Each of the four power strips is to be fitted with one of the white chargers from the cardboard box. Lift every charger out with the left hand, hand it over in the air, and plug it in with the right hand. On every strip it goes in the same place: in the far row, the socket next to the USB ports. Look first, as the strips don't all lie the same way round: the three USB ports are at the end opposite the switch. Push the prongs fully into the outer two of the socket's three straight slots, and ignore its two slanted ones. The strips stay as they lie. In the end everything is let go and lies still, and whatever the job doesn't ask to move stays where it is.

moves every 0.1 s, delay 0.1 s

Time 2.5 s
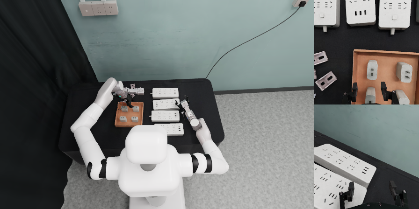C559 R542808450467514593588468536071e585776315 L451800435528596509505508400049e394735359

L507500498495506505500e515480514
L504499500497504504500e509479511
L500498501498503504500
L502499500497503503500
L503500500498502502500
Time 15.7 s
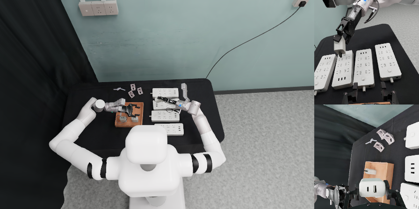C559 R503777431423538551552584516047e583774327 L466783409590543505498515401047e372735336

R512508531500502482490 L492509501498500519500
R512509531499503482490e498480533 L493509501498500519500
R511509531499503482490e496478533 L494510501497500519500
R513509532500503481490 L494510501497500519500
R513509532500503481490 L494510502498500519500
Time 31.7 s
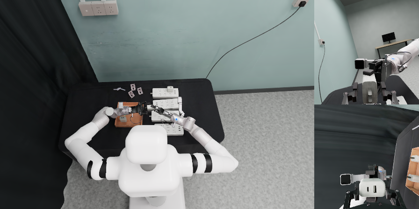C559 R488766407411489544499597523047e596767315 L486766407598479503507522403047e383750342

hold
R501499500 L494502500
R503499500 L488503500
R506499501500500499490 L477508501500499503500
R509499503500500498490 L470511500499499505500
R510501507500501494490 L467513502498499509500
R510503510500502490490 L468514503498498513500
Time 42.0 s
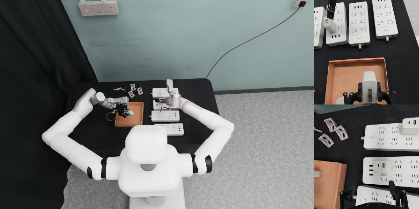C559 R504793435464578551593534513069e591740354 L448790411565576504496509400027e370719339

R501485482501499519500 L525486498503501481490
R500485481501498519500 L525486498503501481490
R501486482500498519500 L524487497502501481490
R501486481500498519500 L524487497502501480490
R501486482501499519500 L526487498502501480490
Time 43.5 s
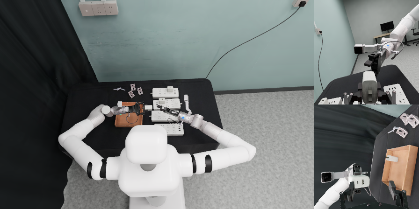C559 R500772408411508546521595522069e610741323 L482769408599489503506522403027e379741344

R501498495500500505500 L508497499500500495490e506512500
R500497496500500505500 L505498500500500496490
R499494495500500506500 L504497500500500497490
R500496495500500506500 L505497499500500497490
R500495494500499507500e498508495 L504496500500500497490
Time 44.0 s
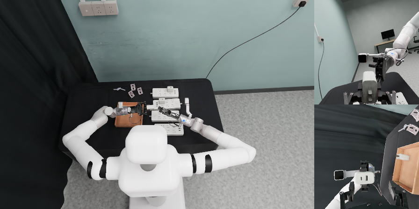C559 R500770405411497545508597523069e610742322 L485767407598482503507523403027e382745345

R500497496500499504500e498507496 L504497500
R500496498500500504500 L502499500
R500494497501500505500
R500496499501500503500
hold
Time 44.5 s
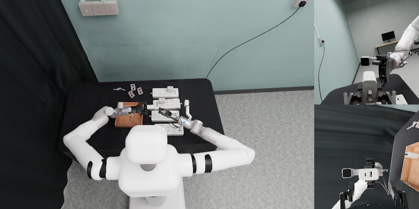C559 R500768402411489544499597523069e610744320 L486767407598480502507523403027e383746345

R500498501
R500498501
R500498501
R500498501
R500498501
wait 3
R494499501
R489498502500499501500
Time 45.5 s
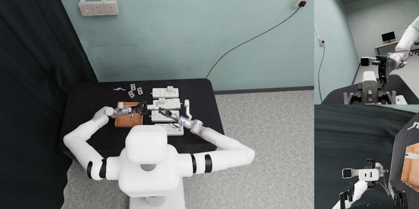C559 R500768402411489544499597523069e609745321 L486766407598479502507522403027e383746345

R484496503501498502500
R484497505
R486497505
R490498503
R492499503
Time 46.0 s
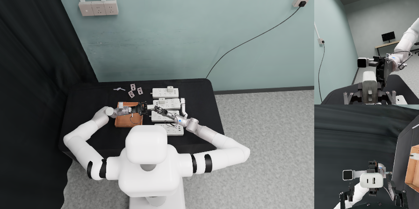C559 R493766404410487542498597524069e606749324 L486766407598479502507522403027e383746345

R493500503500499501500
R493500503
R493501503
R495501502
R496501502
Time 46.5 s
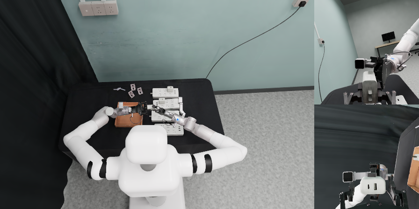C559 R489766406410486541496597524069e604752326 L486766407598479502507522403027e383746345

R496501502
R498501501
Re499504497
R500502500e499504496
hold
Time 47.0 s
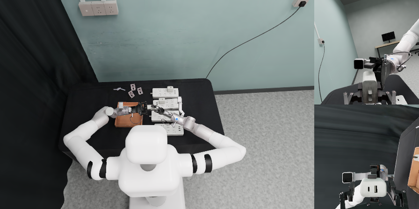C559 R488765406410486541496597524069e603753327 L486766407598479502507522403027e383746345

hold
hold
hold
R501500500499501500460
R500500501500501500460
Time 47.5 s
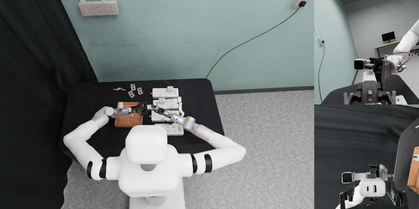C559 R488766406410487542497597524064e603753326 L486766407598479502507522403027e383746345

R499499499500500500460
R500500499500500500460
R500500500500500500460
R500500500500500500460
hold
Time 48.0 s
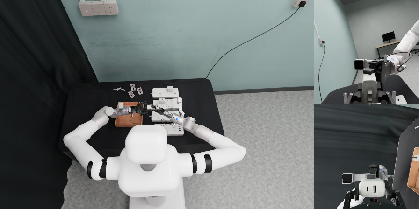C559 R488766406410487542497597524048e603753326 L486767407598479503507522403027e383746345

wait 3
L500500500500500499521
L500500500500500499521
L500500500501500500518
L499501500501500501505
hold
hold
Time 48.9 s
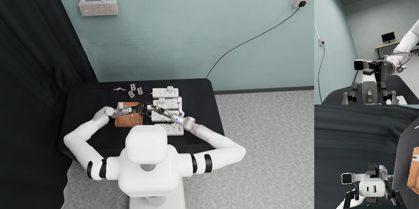C559 R488766406410487542497597524048e603753326 L486766407598479502507523403046e383746345

hold
R501500500 L494502500
R502499500 L488503500
R506499500500500499490 L478506501499499502500
R509499501 L471509502499499504500
R511501503500501495490 L468513506498499509500
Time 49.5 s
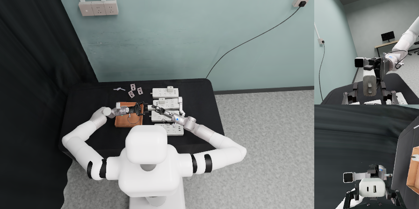C559 R490766406410487542497597524048e604752326 L480768407598481502507523403046e381745344

R513503504500502491490 L470514509498499513500
R513504505500502487490 L474512511498499516500
R512507506500503484490 L478513512498499519500
R512508507500503483490 L481512513498499520500
R512508507500503482490 L482510513498499519500
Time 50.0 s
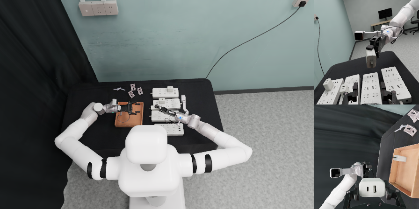C559 R496771409411508545520596521048e608745324 L467776412600508504502520402046e376738341

R512508507500503482490 L482510513498499519500
R511507507500503482490 L481511513498499519500
R511507507500503482490 L481511512498499519500
R511506507500503482490 L481511512497499519500
R511507507500503482490e498502505 L481511513497499519500
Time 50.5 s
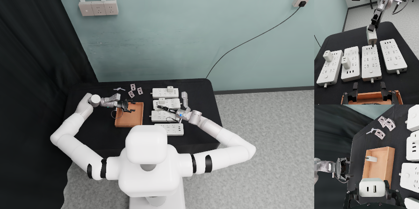C559 R503778412423539550552584516048e610740325 L457783418590542505498516401046e375729343

R510507507500503483490e496505507 L482511513498499519500
R509507506500503483490 L483511513498499520500
R509508506500502482490 L483511513498499520500
R509507507500502482490 L483511513498500519500
R509508507500503483490 L482512512497500519500
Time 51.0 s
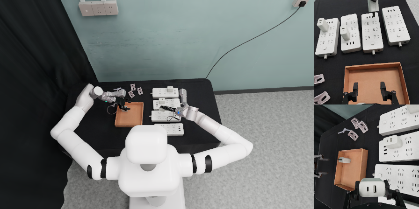C559 R510784415443563553578561511048e608741330 L447790425570572504495510401046e378722348

R508508507500503483490 L482512513497499519500
R508510506499502482490 L483511513497499519500
R509510507499502482490 L482512513497499520500
R510510508500503482490 L482512513498500520500
R510510508500503482490 L485510511498500517500
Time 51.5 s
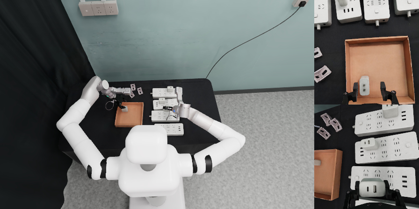C559 R516789418471579554595532504048e601744340 L437796431540591501495504400046e386717356

R509510507499503482490 L487509510498499515500
R508513507499502484490 L491507507498500511500e519489512
R505514506500501488490 L495504504499500507500e514489509
R504511503500501493490e494488513 L495502503500500505500
R502510502499501496490e498484511 L497501501
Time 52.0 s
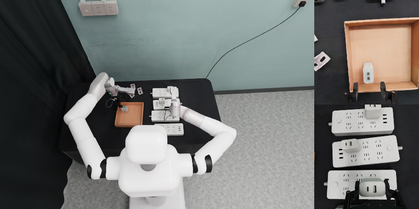C559 R520796421495585553600506500048e593745349 L432800435521598499495500400046e395713362

R504508504500501496490
R503508503
R502508501500500498490 Le503492501
R502507501e499488506 Le504491502
R500507500e500485507 L498499501
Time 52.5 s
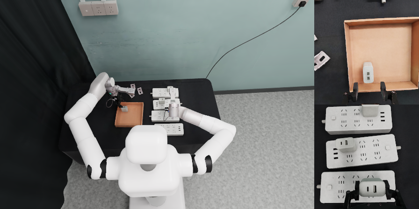C559 R521800421499585552600502499048e593742352 L432800435521598499495500400046e396711363

R503505502
R502506502
R502504501
R501502500e499495503
Re499494503
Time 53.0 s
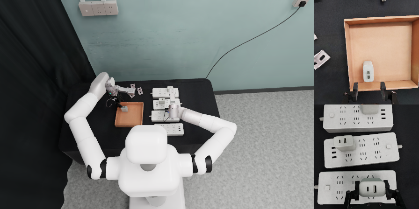C559 R521802421500585552600501499048e593739353 L432800435520598499495500400046e396711363

hold
hold
hold
hold
R501505500499501501490 L500508500
R502509500499501502490 L500516500500499499500
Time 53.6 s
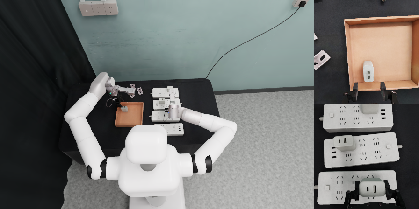C559 R521802422500585552600501499048e593737354 L432800435520598499495500400046e396711363

R503509500 L501527497499498499500
R502506500e500493502 L502530497
R501504500e499490504 L503527497499499500500
R501501501 L502516498
R501501501 L501514498
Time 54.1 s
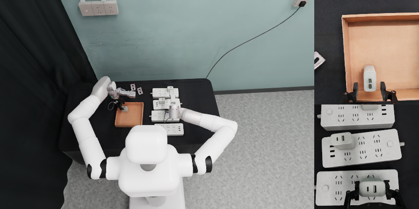C559 R522806421498586552600503498048e593736354 L432811435521598499497500400046e398716364

L502514499
R500501501 L502514498
R500502501e499492504 L502511498e506501503
Re499490504 L501509498e505500503
R501501500 L499507499
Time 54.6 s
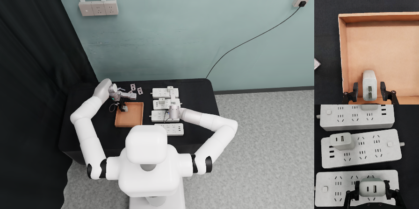C559 R522806421498586552600503498048e593735354 L433817435522598499497500400046e400719365

R501502500 L501506500
L501505499
R500502499 L501503498
R499502499 L500502499
R499502499e498493504 L500502499
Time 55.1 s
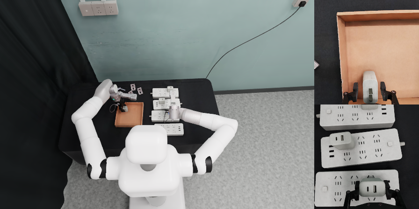C559 R522807421498585552600503498048e593733355 L433818435521598499497500400046e401719366

R500502500e498492504 L500502499
R501502501 L500501498
R500502502
R500501501
hold
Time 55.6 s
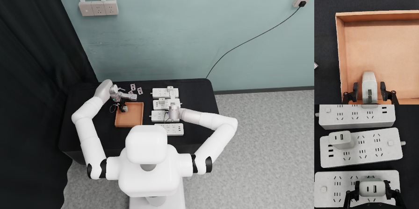C559 R522808421499586552600503498048e592732356 L434819435521598499497500400046e401719366

hold
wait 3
R500502500 L500500500500499500460
R500503500 L500500500500499500460
R500506500 L501500501500500500464
R500508500 L501500501500500500473
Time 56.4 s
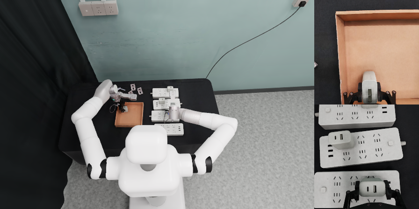C559 R522808421499585552600503498048e592732356 L433819435521598499498500400027e401719365

R500506499 L501500500500500500473
R501505499 L500500500500500500473
R500504500e498495503
R500504499e498495503
R501503499
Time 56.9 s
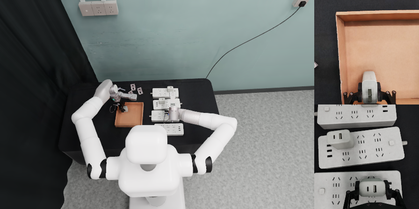C559 R522810422499585553600503498048e592732356 L433819435521598499498500400027e401719366

R501503498
R501503498
R501503498
R501503498
R501503498
R501503498
R501503498
R501503498
R501503498
R501503498
R501503498
R501503498499500500523 L500495500
R501503498499500500523 L500490500
R501497497499500500520 L501476500501500498490
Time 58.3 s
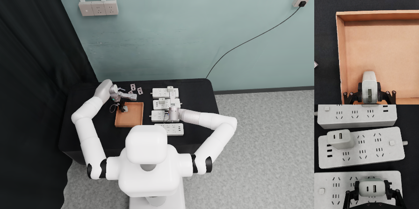C559 R522811421498585552600503498057e592731356 L433818435521598499498499400027e400718365

R500488498500500500506 L501466501502500496490
R499488500 L500475502501500497490
R497481498501499502500 L504473501502500494490
R497472495500499503500 L509464499504500490490
R495464497501497507500 L513461500506500485490
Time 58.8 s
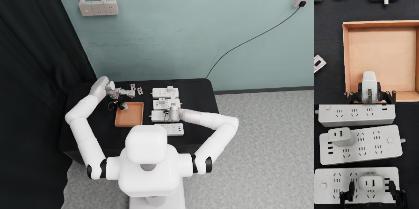C559 R522806419497586551600504499069e594729355 L435805434528596501498501400027e395713362

R494464499502496511500 L517468498507500482490
R493470501501495515500 L520476495507499481490
R491475503501494517500 L522478495507499481490
R493477504501494517500 L524481494506500481490
R493479502501494517500 L523483494506500481490
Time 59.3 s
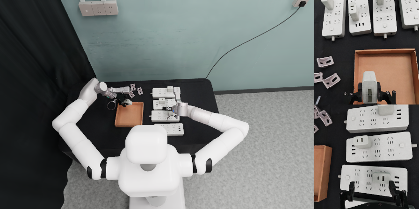C559 R517792419472582550596528508069e602725346 L444791433557581512501514401027e382712353

R493480502500494518500 L522482494506500481490
R495480504500494518500 L522482493506500481490
R496480505500495517500 L523482494506500481490
R495481504501495517500e507507487 L523483493506500482490
R494481504501495517500e505509489 L523483493506500482490
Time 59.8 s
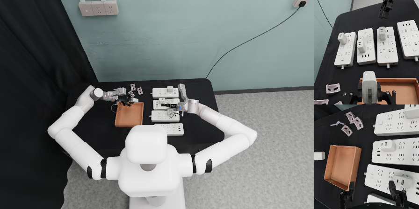C559 R512782419441567545580557520069e608724337 L456781430581555519507523403027e376718347

R494482504500495517500 L523483493506500481490
R494482504500494517500 L522483494505500481490
R494481504500494517500 L522483493505500481490
R495482504500494517500 L523483494506500482490
R493482503500494517500 L524483493506500482490
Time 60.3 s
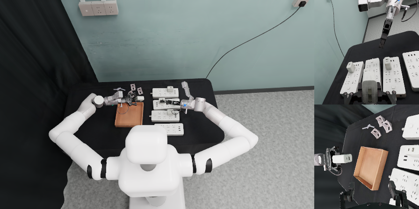C559 R508772420418544537554579528069e609728335 L467771428594523524517530406027e375725345

R493482504500494517500 L525482493506500481490
R492482503500494517500 L524483493506501481490
R492482504500494518500 L524484493505501481490e512526505
R492482503500494518500 L523484494505500481490e514527505
R493485503500495515500 L520485495505500483490
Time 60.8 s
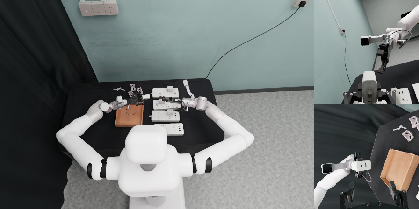C559 R504762421404513526522592533069e606732338 L479761424596487524527532409027e380735347

R493487502500495513500e490516509 L518487496504500486490
R495490502501496509500e492514506 L513490498503500490490
R497494502500498506500 L509494498502500493490
R499496501 L504497500501499496490e504511497
R499498501 L502498500e501508496
